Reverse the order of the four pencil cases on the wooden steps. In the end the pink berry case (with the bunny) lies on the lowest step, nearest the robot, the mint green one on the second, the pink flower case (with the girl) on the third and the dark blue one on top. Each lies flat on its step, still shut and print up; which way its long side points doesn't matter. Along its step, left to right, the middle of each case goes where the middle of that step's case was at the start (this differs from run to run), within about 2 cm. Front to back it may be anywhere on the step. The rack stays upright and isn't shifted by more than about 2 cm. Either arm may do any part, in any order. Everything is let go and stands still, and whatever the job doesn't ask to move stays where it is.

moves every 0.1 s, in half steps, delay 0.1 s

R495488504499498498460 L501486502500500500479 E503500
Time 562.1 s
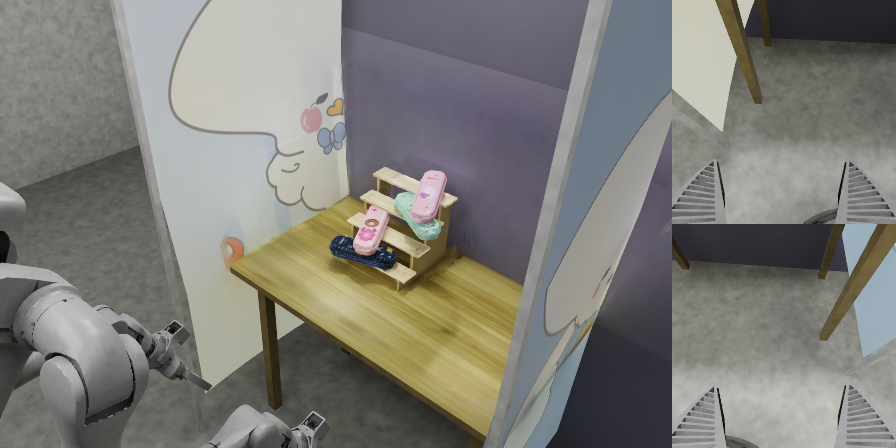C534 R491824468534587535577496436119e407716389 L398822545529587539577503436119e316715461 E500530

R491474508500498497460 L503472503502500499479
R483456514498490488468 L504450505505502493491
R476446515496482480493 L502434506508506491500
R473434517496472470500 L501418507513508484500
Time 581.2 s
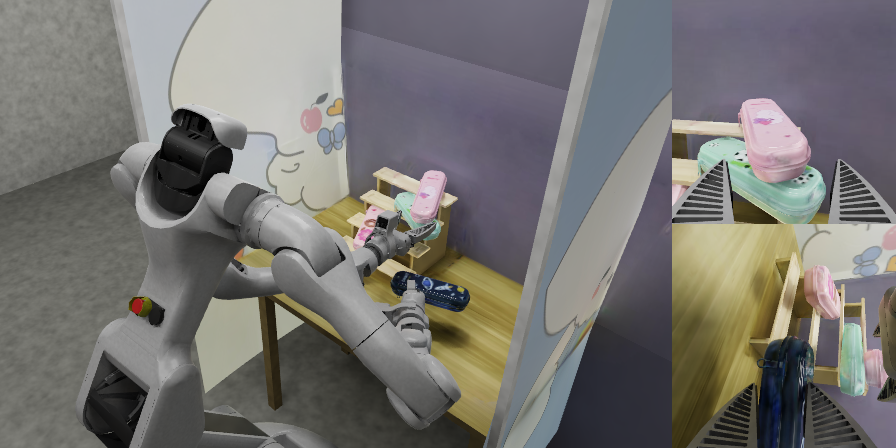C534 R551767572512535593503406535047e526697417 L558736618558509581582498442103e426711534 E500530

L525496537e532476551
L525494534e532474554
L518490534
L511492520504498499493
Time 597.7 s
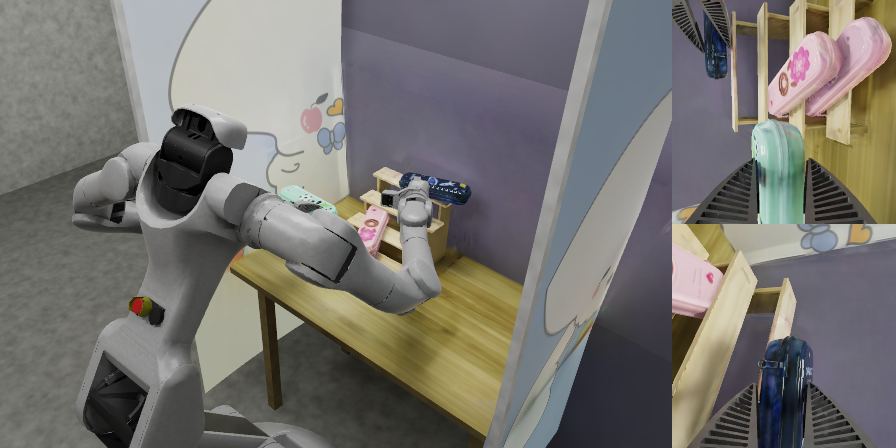C534 R561729648515534593503406534046e527697485 L484744633564535568476594475047e355681564 E500530

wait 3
R501506504
R504514507503496500490
R510518512
R518518516
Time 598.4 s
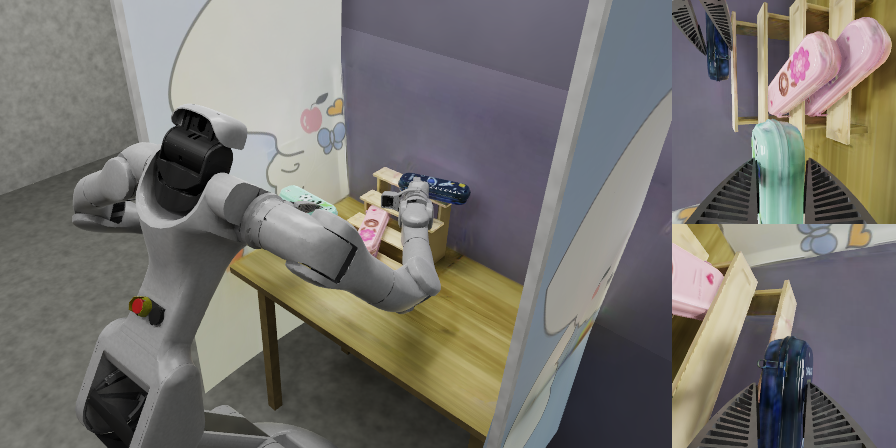C534 R561731649513532594502405532046e526696486 L484744633564535568476594475047e355681564 E500530

R511510514
R505506506
R500504500500500500515
R500504500500500500515
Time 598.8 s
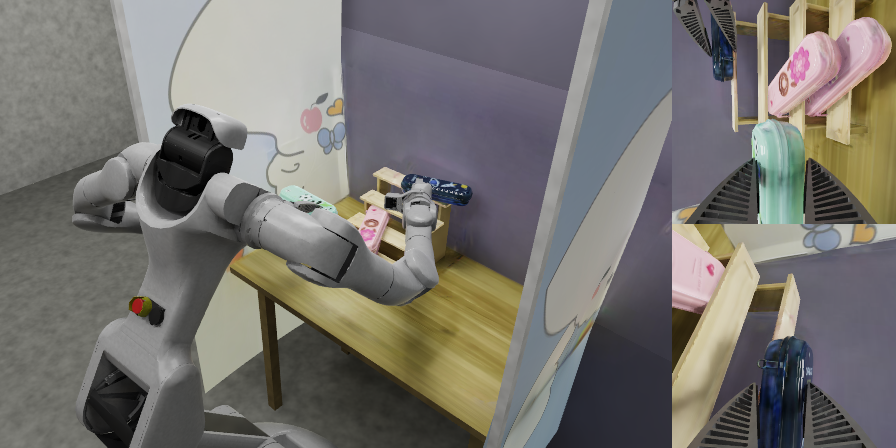C534 R563733651513532594502405532047e526694490 L484744633564535568476594475047e355681564 E500530

R502504499500500500512
R502504499
R500504497
R500504497
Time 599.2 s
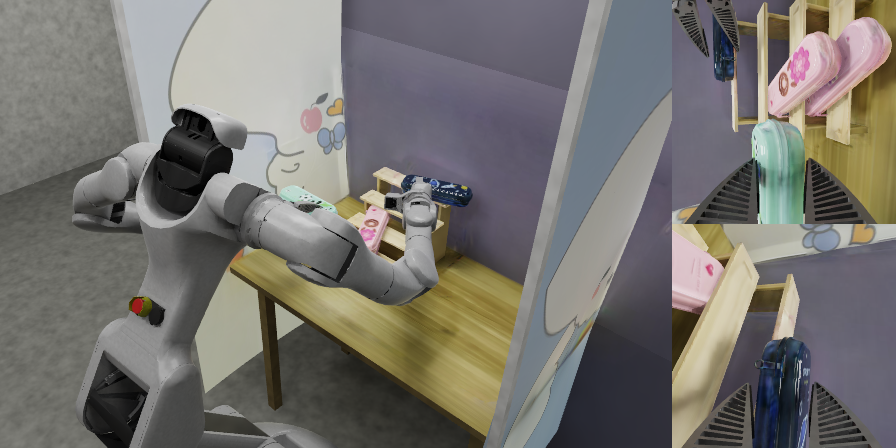C534 R563732652513532594502405532059e526694490 L484744633564535568476594475047e355681564 E500530

R502504499
R502504499
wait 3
R497498484
R494496471
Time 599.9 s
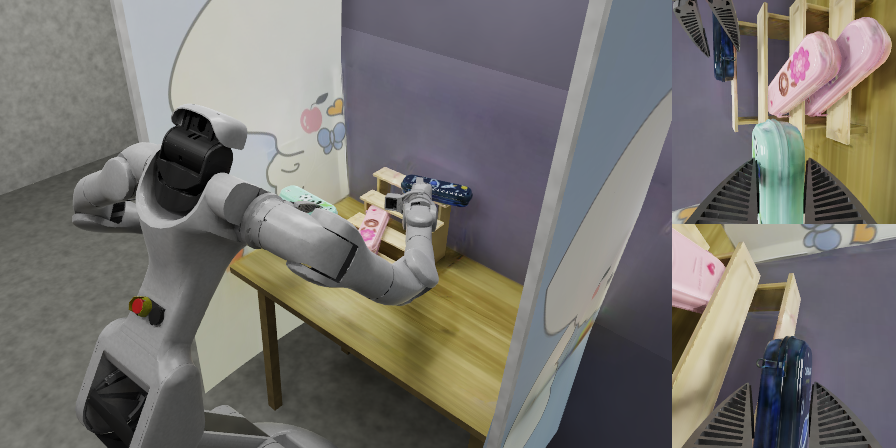C534 R563732651512532594502405532059e526695489 L484744633564535568476594475047e355681564 E500530

R501498450
R505494439
R492498434502506509500
R481502433504510517500
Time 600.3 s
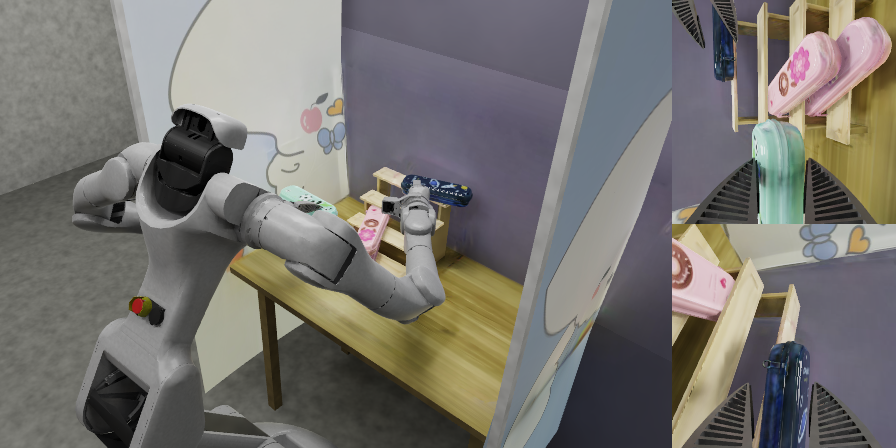C534 R560730643512532594503405531059e527699479 L484744633564535568476594475047e355681564 E500530

R457512432508516535540
R440518430510522546540
R429532432512526555529
R425536437514528561512
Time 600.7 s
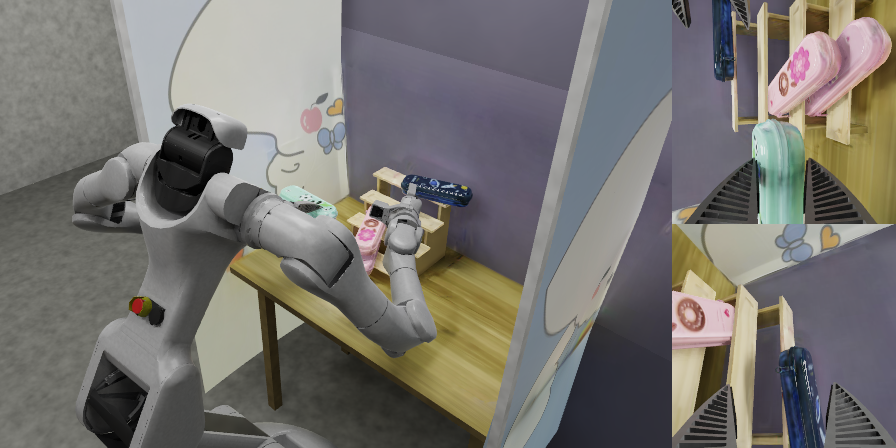C534 R551731630515529595530407523098e520708465 L484744633564535568476594475047e355681564 E500530

R426542444512528562506
R428546450514528564500
R436548457514528561500
R441552460511528558500
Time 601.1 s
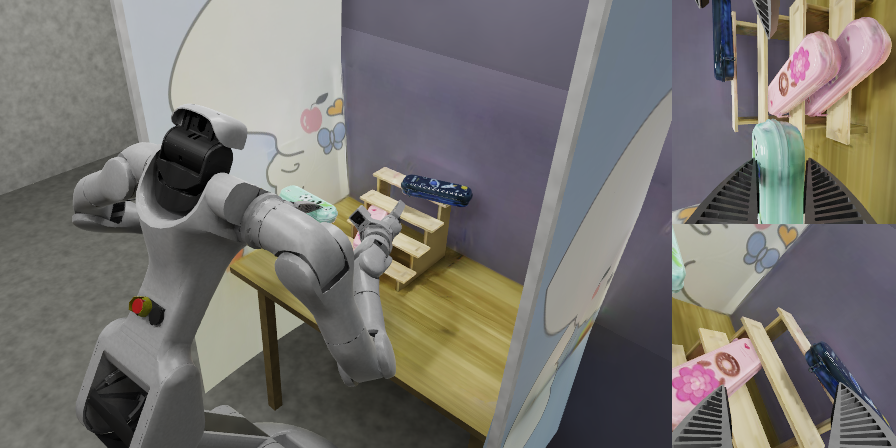C534 R536739620521526594570428504105e500715456 L484744633564535568476594475047e355681564 E500530

R449552467512526555500
R453552471512524552500
R457558476511524551500
R459562482509524549500
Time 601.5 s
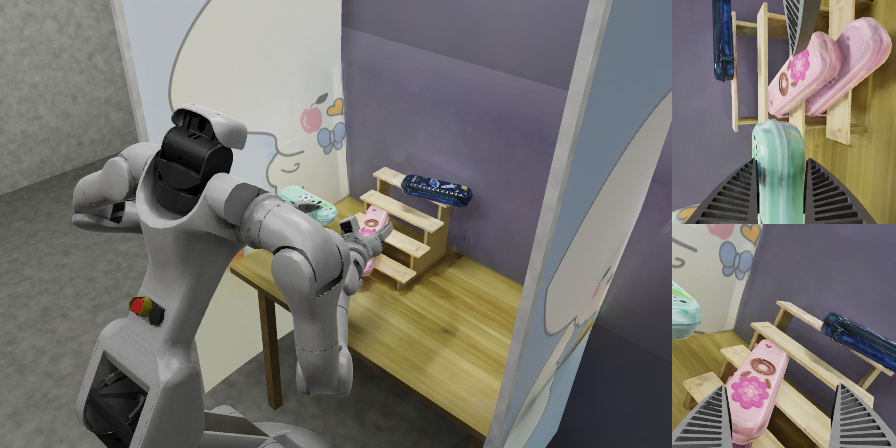C534 R525748615527527592590460485105e480716454 L484744633564535568476594475047e355681564 E500530

R467564488508522545500
R472564494509520542500
R488550505507514528500
R499536511503508516500
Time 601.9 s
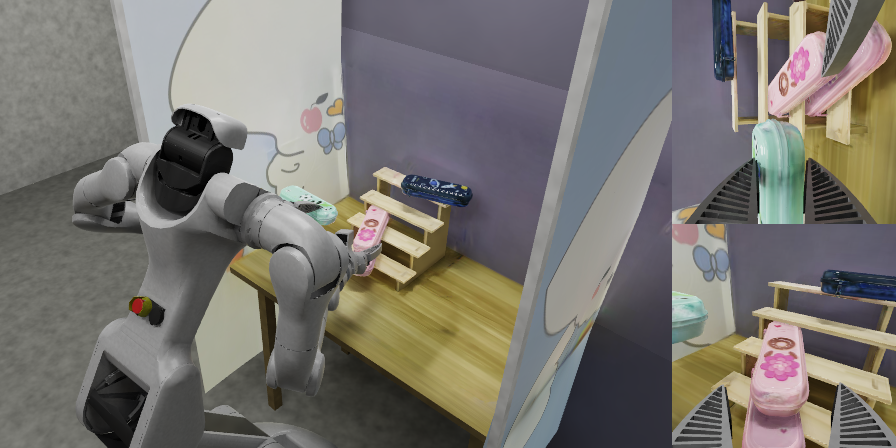C534 R517760614531530590595490471105e467714456 L484744633564535568476594475047e355681564 E500530

R508518506501504507500
R511500504
R510498500
R512500498
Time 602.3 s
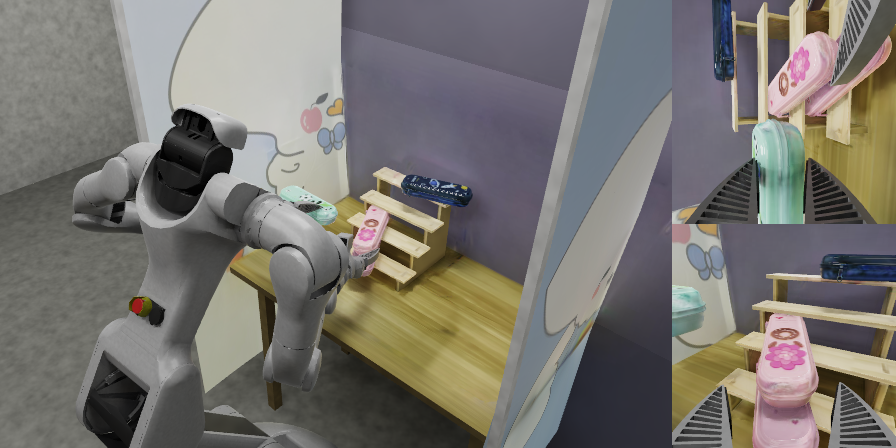C534 R516764615531531590595495469105e466713459 L484744633564535568476594475047e355681564 E500530

R510500497
R510500497
R507500499
R504500499
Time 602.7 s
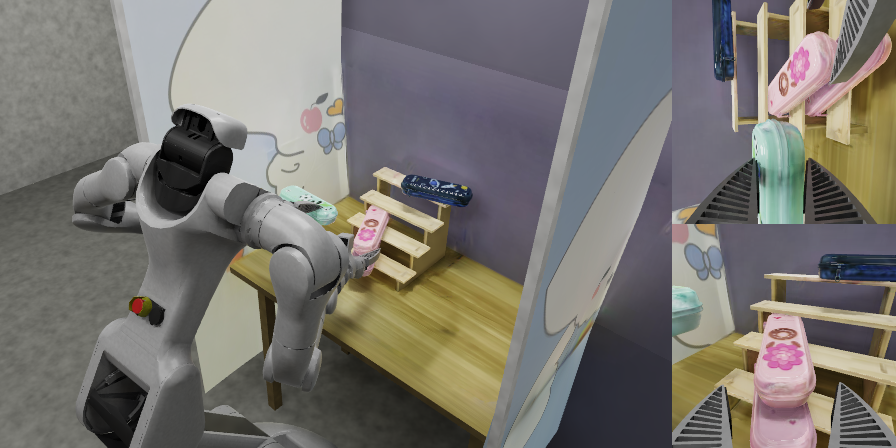C534 R517764615531531590595495468105e466713459 L484744633564535568476594475047e355681564 E500530

hold
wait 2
R506506513
R510510525499502498500
R514508535
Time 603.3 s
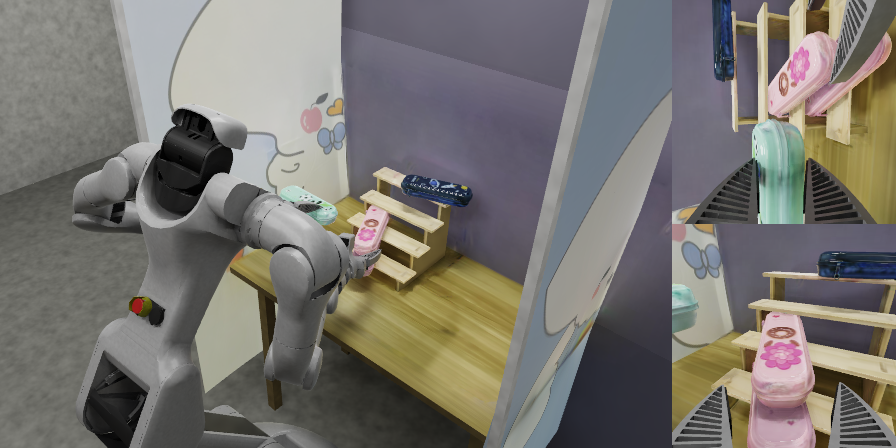C534 R518765616532531589595495468105e467713461 L484744633564535568476594475047e355681564 E500530

R514508543
R515508540e533498537
R514504535e534500532
R505500522502498496493
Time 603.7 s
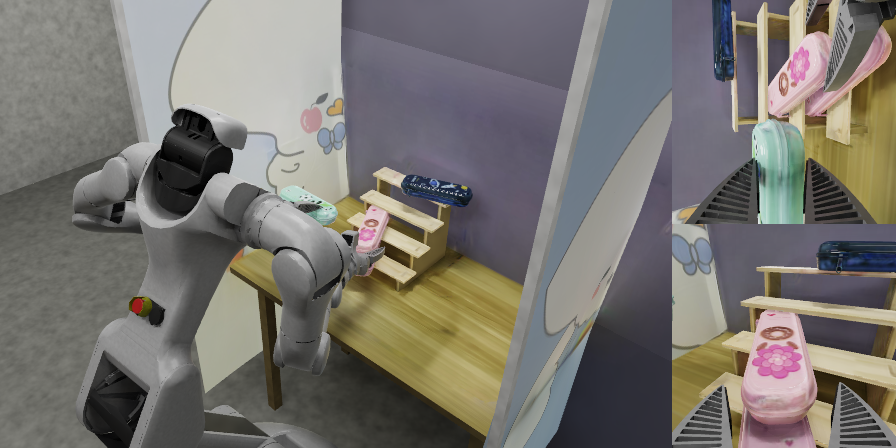C534 R521768623533532589594495467105e470712468 L484744633564535568476594475046e355681564 E500530

R500498510500498497493
R493500504500498500486
R491500502500498500486
R493500501502498499486
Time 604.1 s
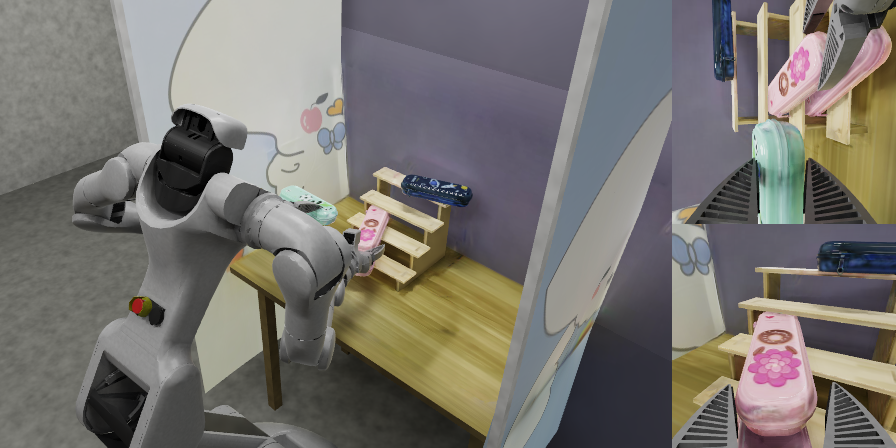C534 R522768625533531589594495467089e473712470 L484744633564535568476594475046e355681564 E500530

R493500501502498499486
R496500501500498500486
R496500501500498500486
R496500501500500500493
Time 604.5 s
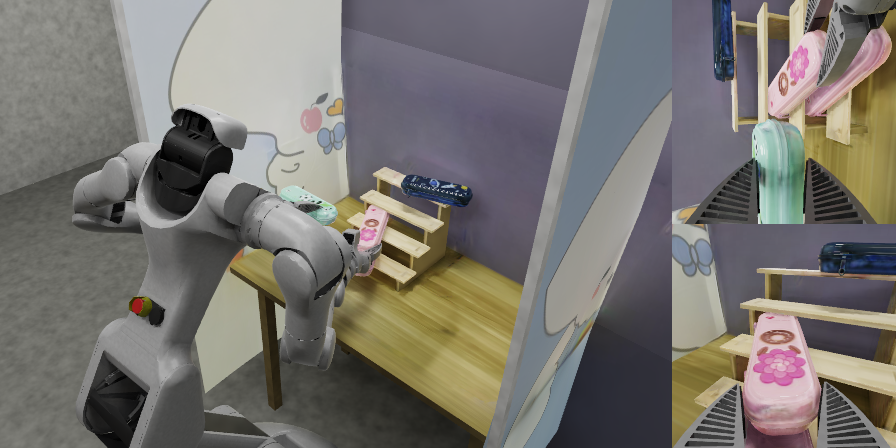C534 R522767625533530589594495467077e473712470 L484744633564535568476594475046e355681564 E500530

R497500500500500500493
R500498500498500501493
R498496501497500503490
R500494500495500504490
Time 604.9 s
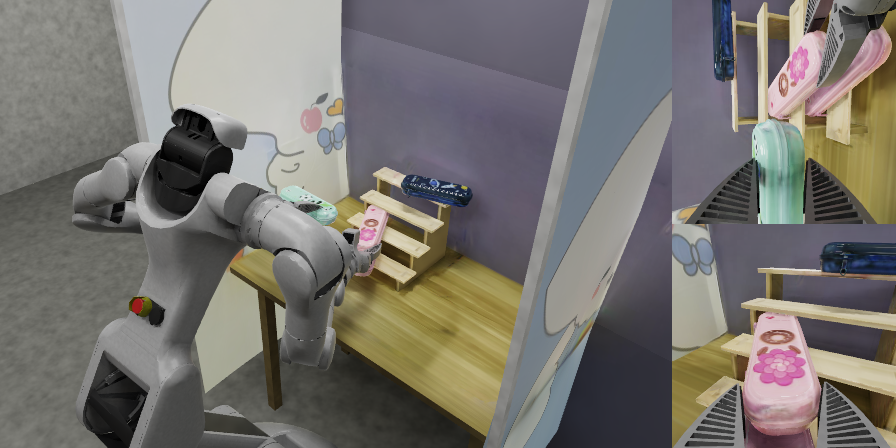C534 R522767625533531589594494467077e473712470 L484744633564535568476594475046e355681564 E500530

R500492500494500505490
R501492502494500505490
R504492499497500505490e512504498
R507490499497502505490e516504497
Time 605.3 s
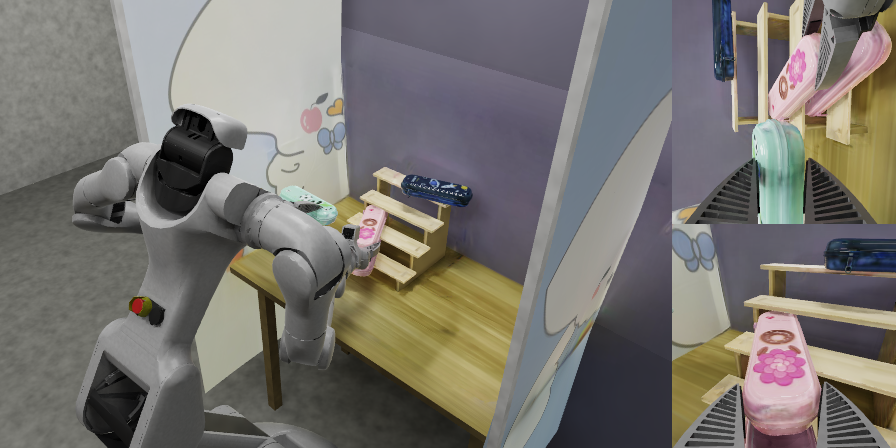C534 R521766626531536588595496468077e473712470 L484744633564535568476594475046e355681564 E500530

R508490501494502502490
R503490497
R496490493497500503490
R480494475
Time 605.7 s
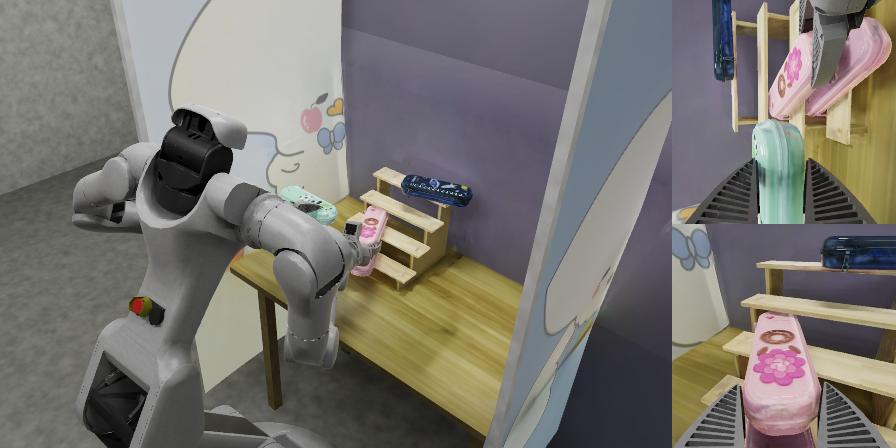C534 R521765625530539587595498468077e474713469 L484744633564535568476594475046e355681564 E500530

R466500458
R460492455
R466478455
R490460456500496500490
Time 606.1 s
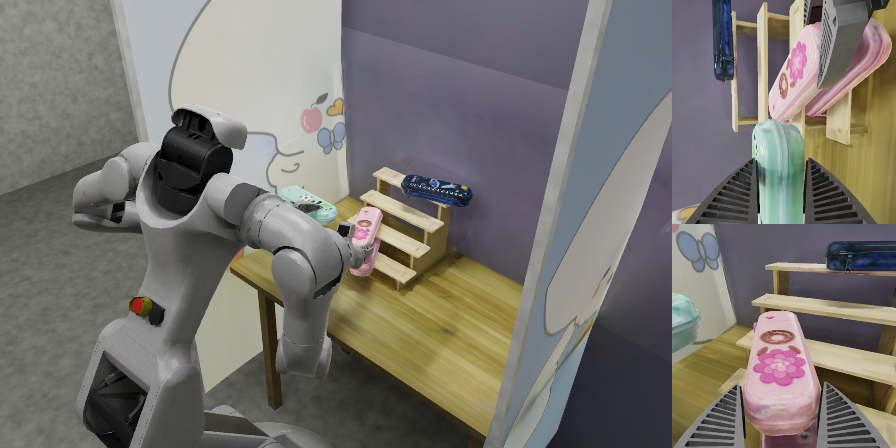C534 R516763620530540587595499468077e471713464 L484744633564535568476594475046e355681564 E500530

R514452455500492500490
R545456458499488498490
R564464461499484498490
R573466466499484498490
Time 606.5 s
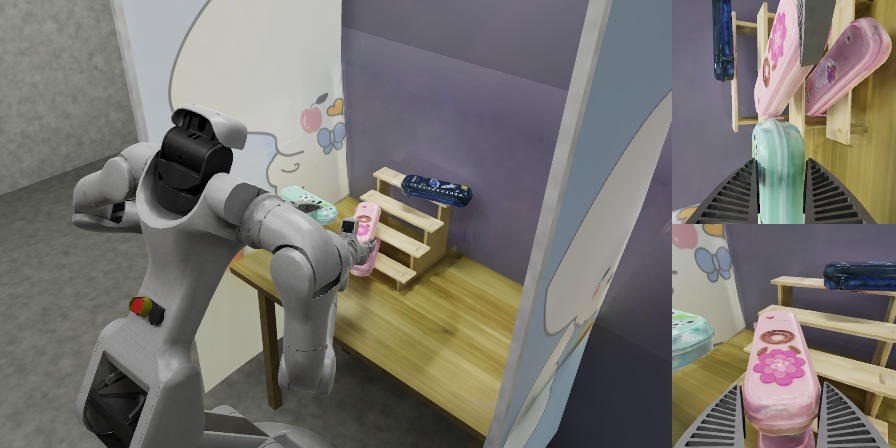C534 R517754611522540589597499476077e475715455 L484744633564535568476594475046e355681564 E500530

R576462473500484497490
R577464478500482497490e589502486
R580468478500482497490e592498489
R583474481500484497490
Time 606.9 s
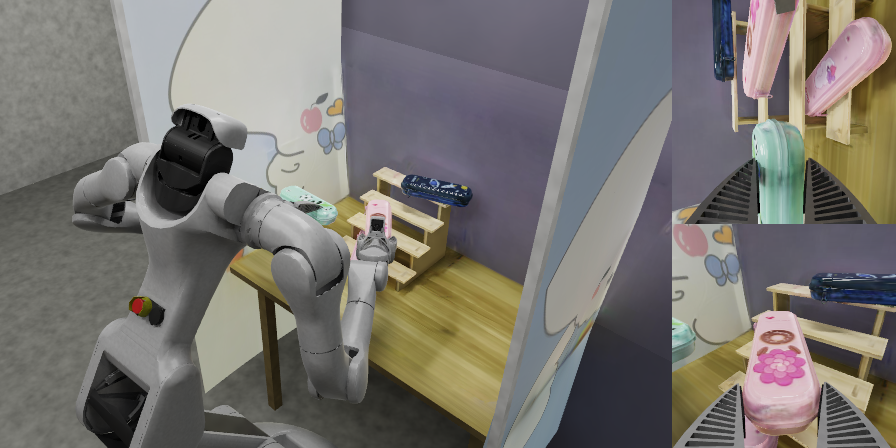C534 R530748606510540591599500489077e490717452 L484744633564535568476594475046e355681564 E500530

R581480488500486497490
R564492499500492497490
R549500506
R525500505
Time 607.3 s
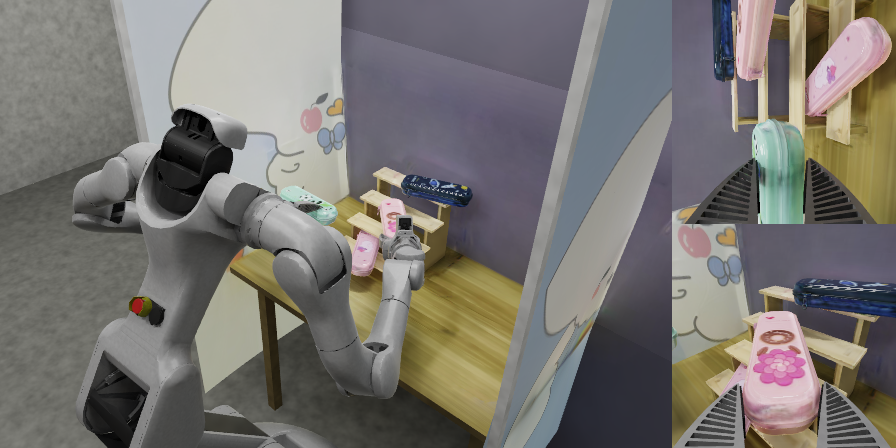C534 R543746605502540591600499498077e503715452 L484744633564535568476594475046e355681564 E500530

R515494503
R508492501
R508492501
R508492501
R507492499
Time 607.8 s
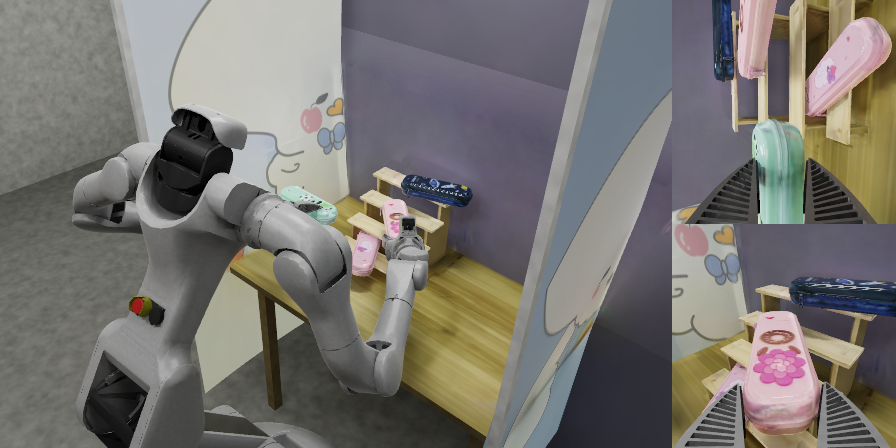C534 R544747605502540591600499498077e504715453 L484744633564535568476594475046e355681564 E500530

R506496501
R503498500
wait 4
R507508505501502502490
R512516511501504504490
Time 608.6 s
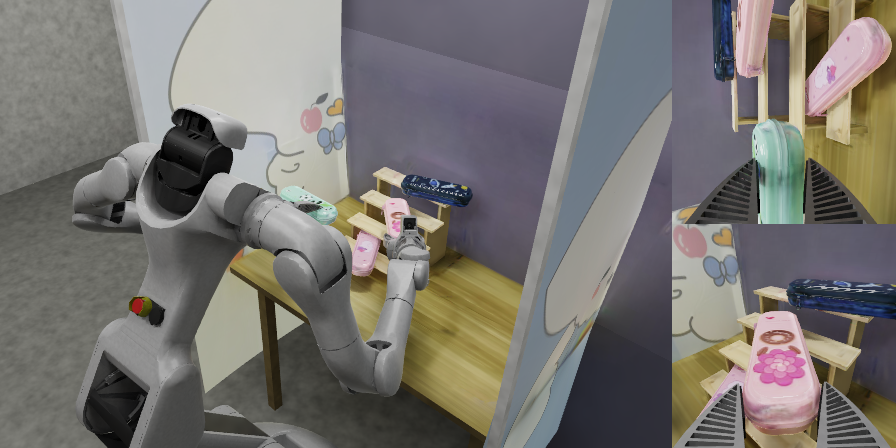C534 R546746605503540592600499497077e504715454 L484744633564535568476594475046e355681564 E500530

R524518527501506504490
R536512540501506502490
R539504548
R538498552
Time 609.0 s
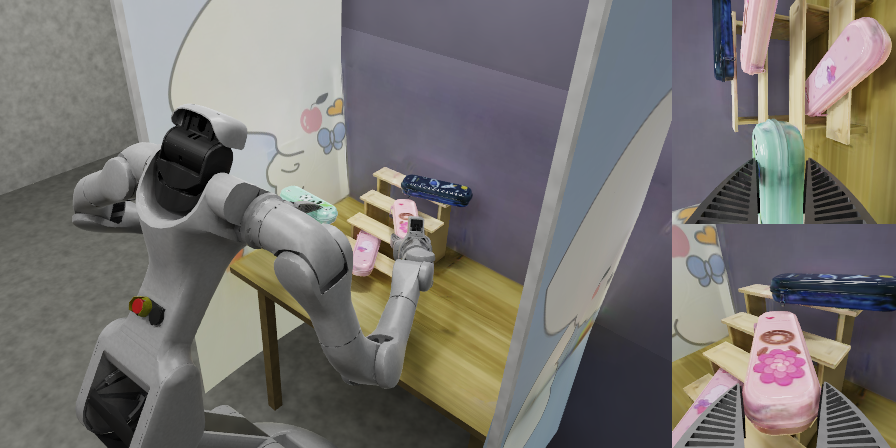C534 R552750610506540592600501494077e505714459 L484744633564535568476594475046e355681564 E500530

R539496554
R536494553
R531494547
R527494542
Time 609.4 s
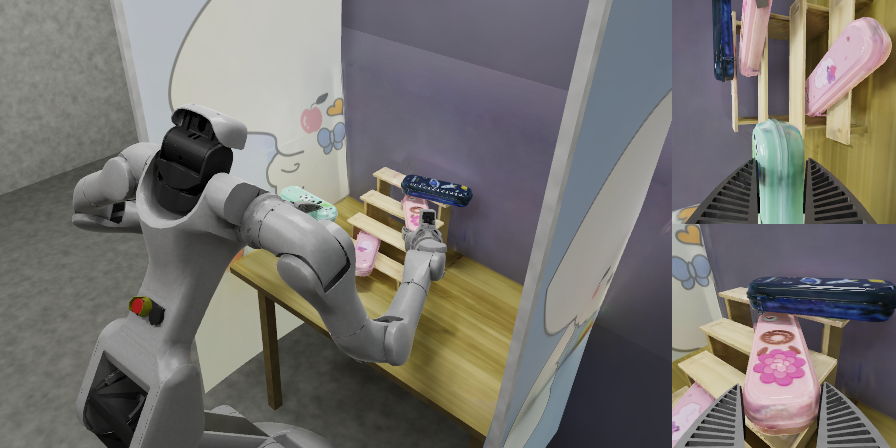C534 R561750620506539592600501493077e510711470 L484744633564535568476594475046e355681564 E500530

R513500525
R500504513502498499490
R491508505502498499523
R490508503500498500523
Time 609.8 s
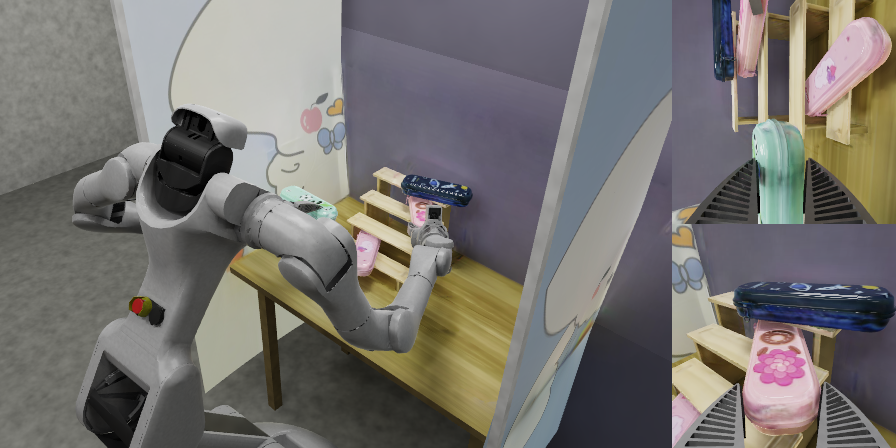C534 R565749624506538592600501493080e513708475 L484744633564535568476594475046e355681564 E500530

R488508502500498500516
R490508500
R490506500
R490508500
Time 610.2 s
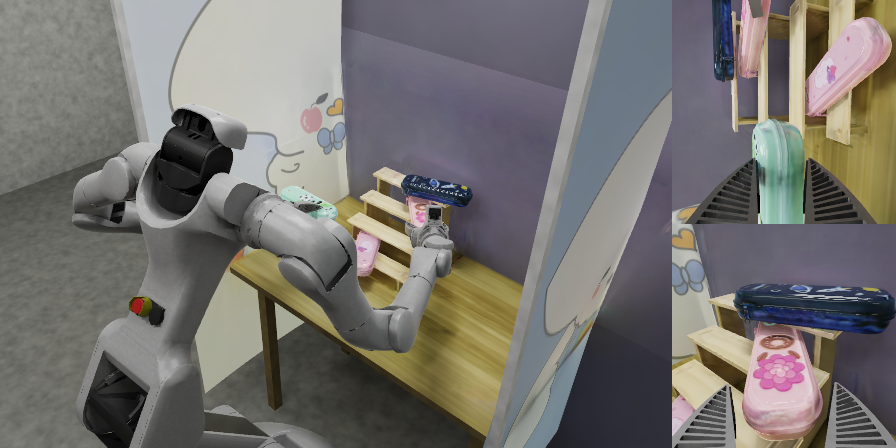C534 R565749624506537593600501493097e513708475 L484744633564535568476594475046e355681564 E500530

R490508500
R493508501
R497504500
hold
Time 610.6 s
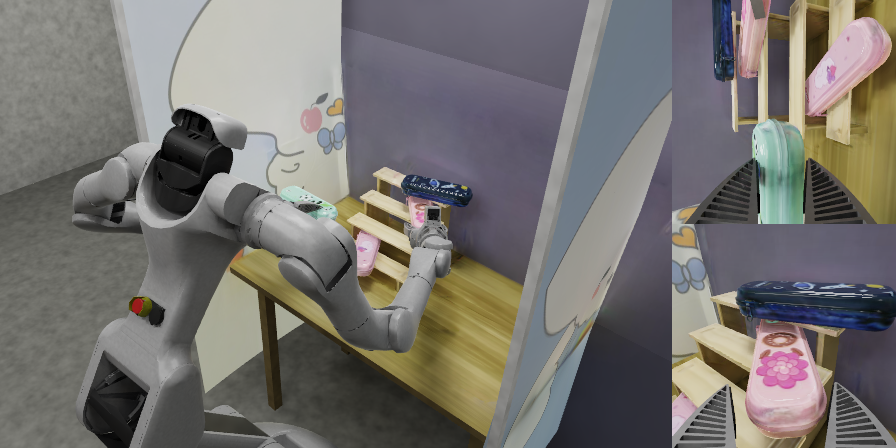C534 R564750624505538592600501494097e512708475 L484744633564535568476594475046e355681564 E500530

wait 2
R499494486 L514504499
R497488471 L530508496
R501486450 L560510495
R505482439 L581510498
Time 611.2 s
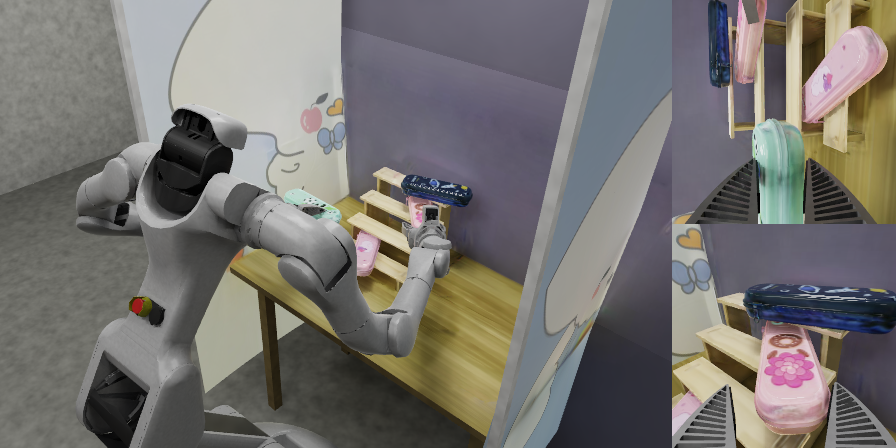C534 R562748621505538593600500495097e512710471 L488747631564536568475593474046e359685564 E500530

R498478424 L610508495
R490474415 L626508493
R472470396 L636508492503498495490
R458468382 L636510495503498495490
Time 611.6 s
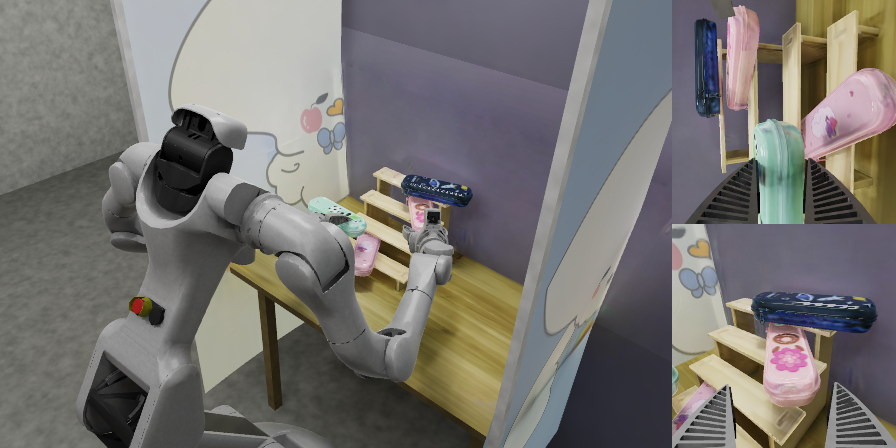C534 R560741607505537593600500495097e510713458 L510752627564536568475593475046e377698565 E500530

R456476389 L618516499
R459482402 L602516504
R472488428 L572516508
R482494450 L550514508
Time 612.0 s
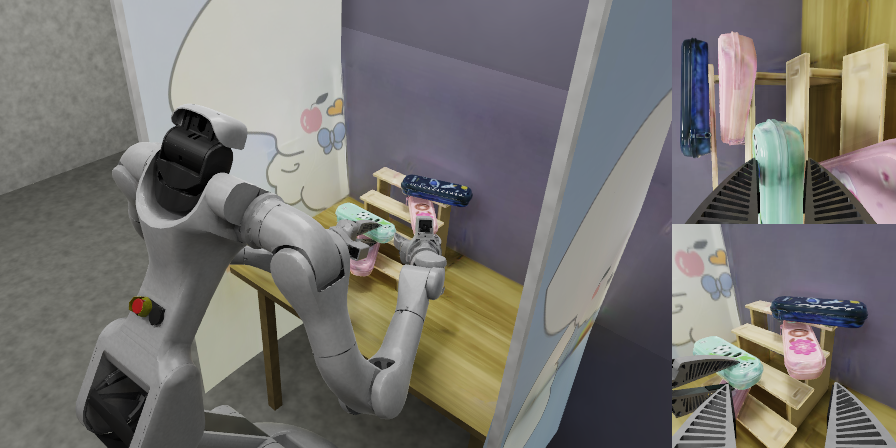C534 R552735588505537593600501495097e505714440 L531757627564534569476594475046e398704563 E500530

R494498474 L524508504
R501500489 L512500498
R506500495 L505498496
R507498496 L505500496
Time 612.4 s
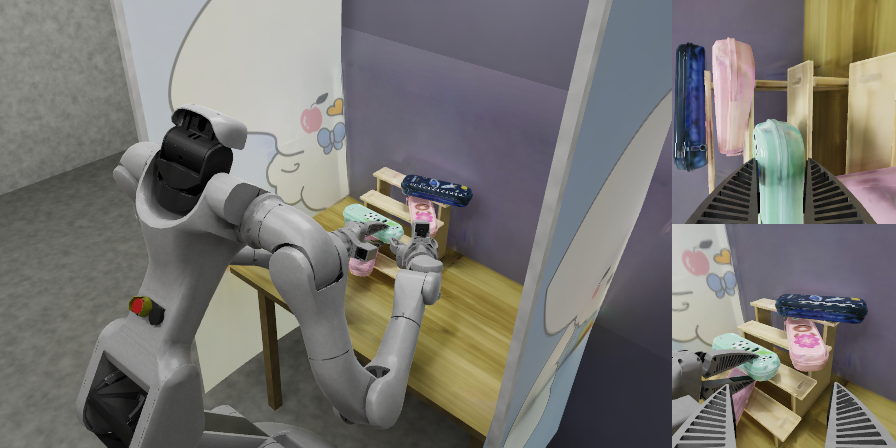C534 R550734583505538592600501495097e503714435 L535759628564534569477594475046e403705563 E500530

R505500496 L505500496
R503500497 L505500496
hold
hold
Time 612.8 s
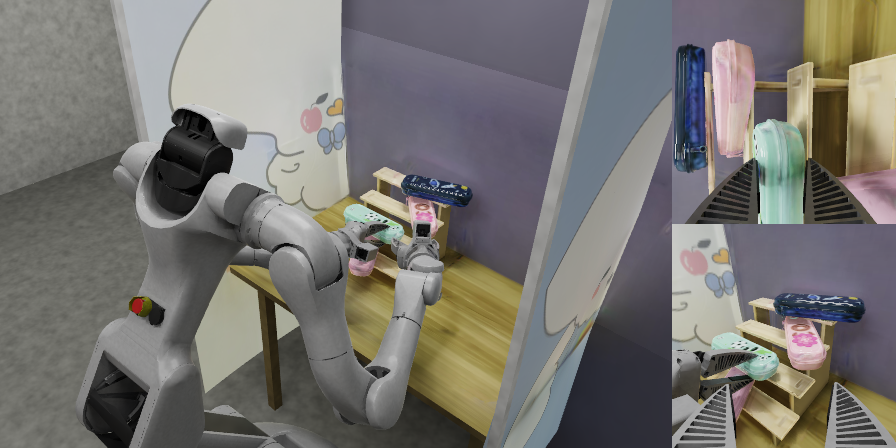C534 R550734583505538592600501494097e503714435 L535759628564534569477594476046e403705563 E500530

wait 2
L495498494504500499490
L488498489
L496516501
L508530519
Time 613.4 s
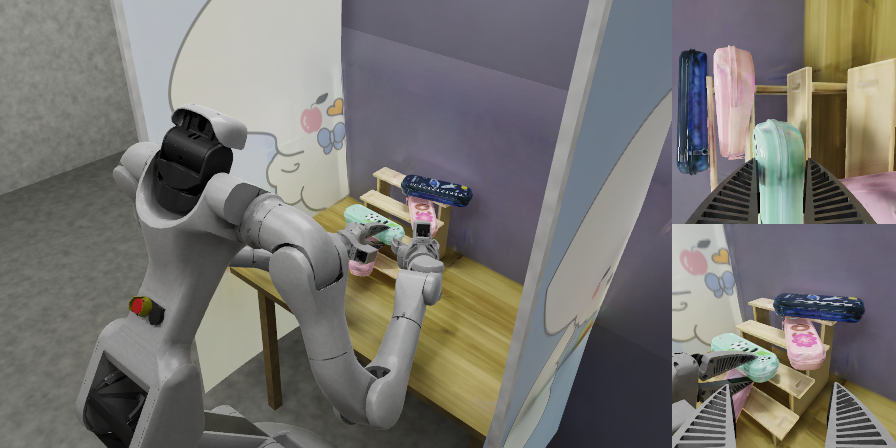C534 R550734583505538592600501494097e503714435 L535759627565532569477595477046e403705562 E500530

L519524523
L522504526
L512498518502500499490
L503502510503500497490
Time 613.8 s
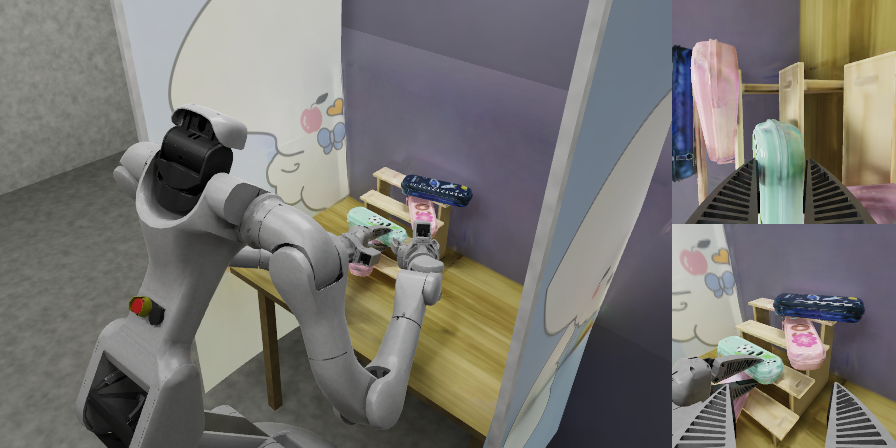C534 R550734583505538592600501494097e503714435 L538763630565532569477595478046e407705562 E500530

L498504504502498499514
L497504503500498500509
L495500504500498500506
L494502505
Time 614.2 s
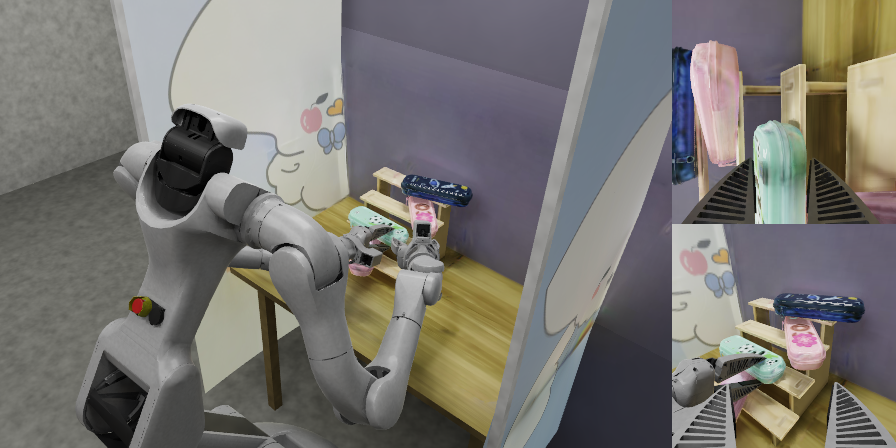C534 R550734583505538592600501494097e503714435 L539763630565531569478595479054e408705562 E500530

L494500505
L494500505
L495500507
L495500504
